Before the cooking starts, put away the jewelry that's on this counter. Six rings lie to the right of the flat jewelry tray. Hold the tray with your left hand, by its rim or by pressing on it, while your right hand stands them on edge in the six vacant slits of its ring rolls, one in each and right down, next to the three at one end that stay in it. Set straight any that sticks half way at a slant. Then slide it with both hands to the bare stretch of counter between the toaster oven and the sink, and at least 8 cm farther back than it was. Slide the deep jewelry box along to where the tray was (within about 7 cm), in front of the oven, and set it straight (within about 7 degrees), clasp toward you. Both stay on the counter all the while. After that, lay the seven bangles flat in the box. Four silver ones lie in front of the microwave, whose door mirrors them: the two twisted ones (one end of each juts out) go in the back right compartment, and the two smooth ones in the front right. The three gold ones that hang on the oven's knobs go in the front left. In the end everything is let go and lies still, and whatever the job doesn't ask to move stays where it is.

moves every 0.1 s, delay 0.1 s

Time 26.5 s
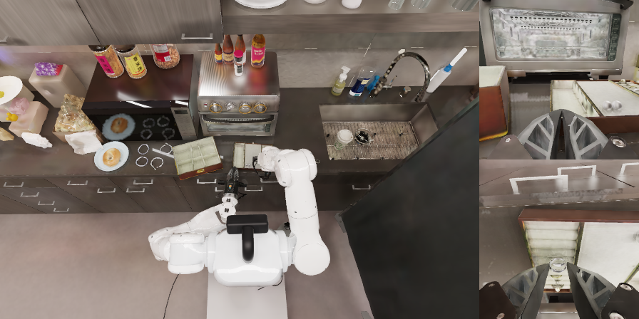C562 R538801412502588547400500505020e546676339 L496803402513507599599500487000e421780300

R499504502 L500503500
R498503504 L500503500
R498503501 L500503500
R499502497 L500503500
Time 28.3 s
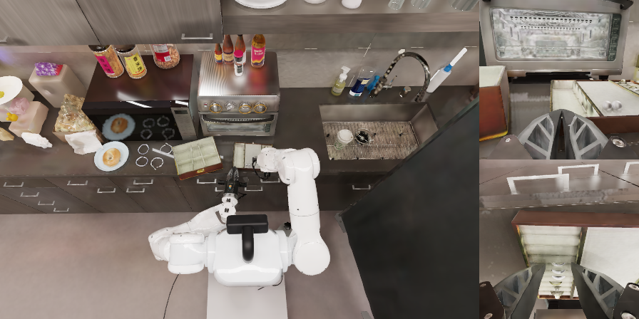C562 R538804413503588547400500505030e550678341 L496803402513507599599500487000e421780300

R513478500502510509500
R525481498504521518500
R538488495505529523500
R542493494506533527500
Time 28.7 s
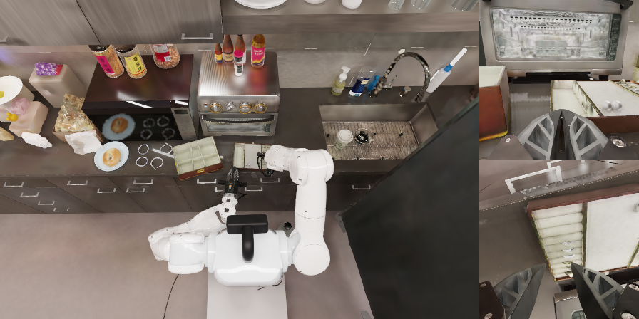C562 R544796413497586551405482525030e561673338 L496803402513507599599500487000e421780300

R545496493506535529500
R544496493506535529500
R542497493505534529500
R542499493504533530500e558516475
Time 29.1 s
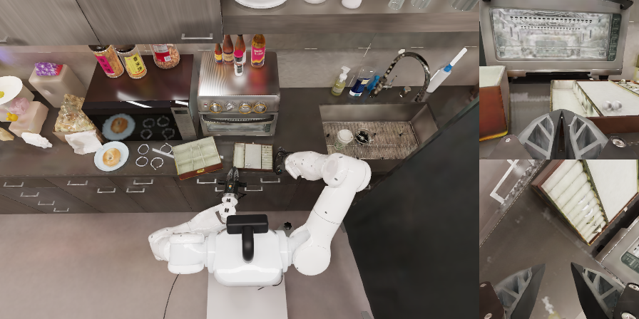C562 R562793412491578562443445561030e587675332 L496803402513507599599500487000e421780300

R541501495504532531504e554521472
R539503495503531532500
R538505495503530534500
R538505497503529535500
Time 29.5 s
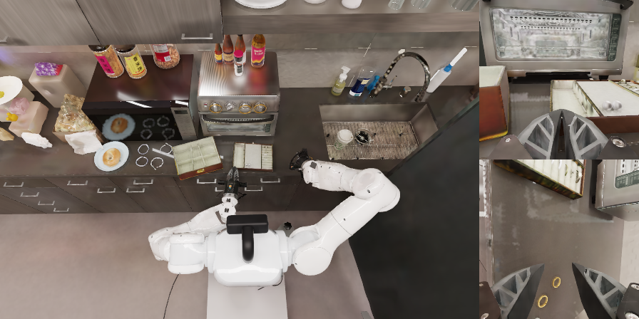C562 R577793410488571569498430572033e607683323 L496803402513507599599500487000e421780300

R538508496502528535500
R537508497503527536500
R536510497503527537500
R536512497502526537500
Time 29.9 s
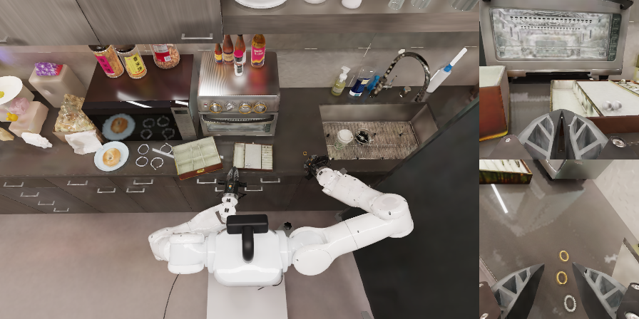C562 R593797409482560578566449555033e625701305 L496803402513507599599500487000e421780300

R534511497502525536500e513539471
R534510498503524535500e508537473
R524508498502517525500
R517506499501511515500
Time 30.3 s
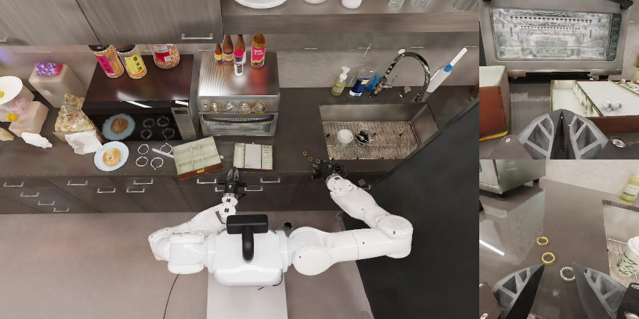C562 R607801408483549585596491525033e631716294 L496803402513507599599500487000e421780300

R506500501501505507500
R503500500
hold
hold
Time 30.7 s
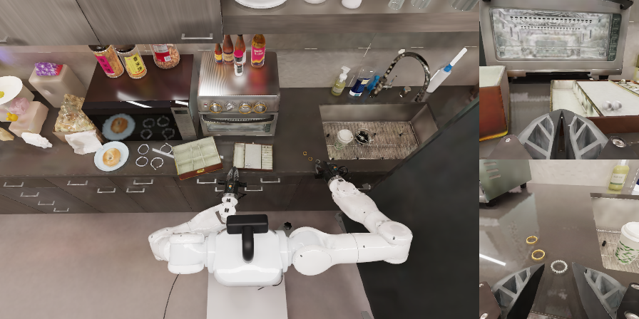C562 R610802408484547587598500518033e631721290 L496803402513507599599500487000e421780300

R499498501
R499498501
hold
hold
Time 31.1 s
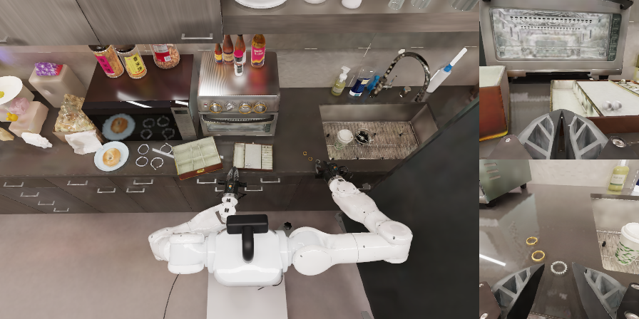C562 R610802408484547587598500518033e631720292 L496803402513507599599500487000e421780300

hold
R503506505
R500509507
R496517513e491484546
R497517510e491492538
R499516505
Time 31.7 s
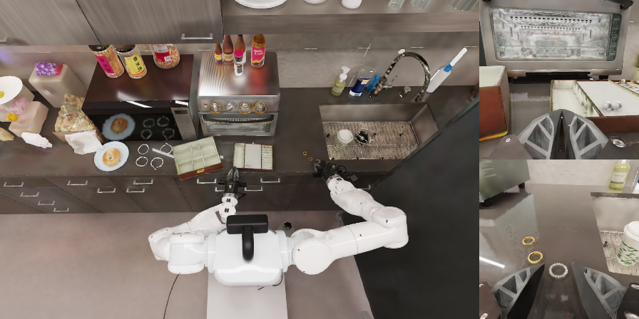C562 R609806412484546587598501518033e629715303 L496803402513507599599500487000e421780300

R501510502
R500506501
R501502501500500500482
R501502499500500500482
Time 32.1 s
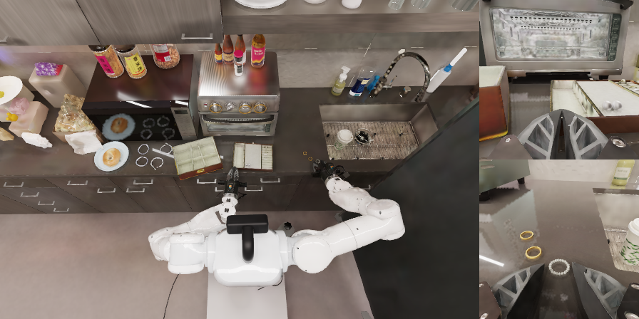C562 R609809413484547587598500518029e627715308 L496803402513507599599500487000e421780300

R502502499500500500489
R501502499499500499492
R501492499499500499492
R501482499499500500492
